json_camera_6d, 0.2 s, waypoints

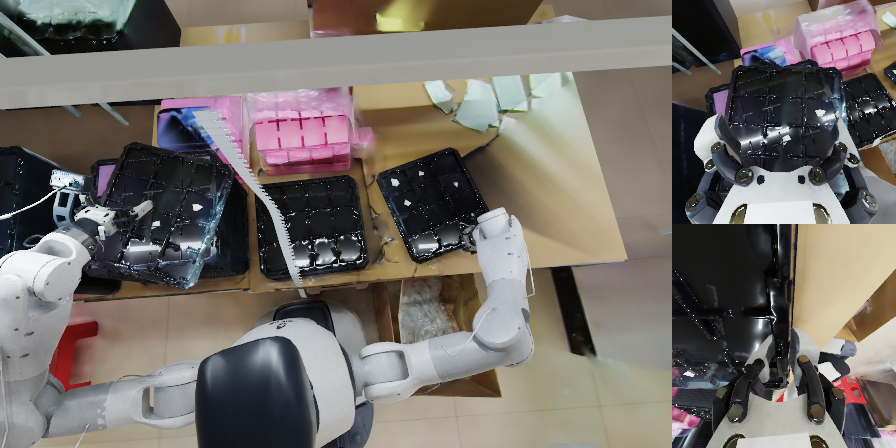R 448 70 1105, -1 23 97, 36 91 -21, 18. L -499 -66 738, 15 -66 74, 98 18 -4, 126. Camera 1145, 0 -24 -97
{"right": {"position": [0.448, 0.070, 1.105], "rotation": [0.931, -0.353, 0.090, 0.364, 0.907, -0.214], "gripper": 0.018}, "left": {"position": [-0.499, -0.066, 0.738], "rotation": [0.103, -0.730, -0.675, 0.983, 0.180, -0.044], "gripper": 0.126}}

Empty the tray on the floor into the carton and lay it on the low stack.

{"right": {"position": [0.453, 0.069, 1.097], "rotation": [0.931, -0.355, 0.080, 0.364, 0.905, -0.219], "gripper": 0.000}, "left": {"position": [-0.499, -0.066, 0.738], "rotation": [0.103, -0.730, -0.675, 0.983, 0.180, -0.044], "gripper": 0.126}}
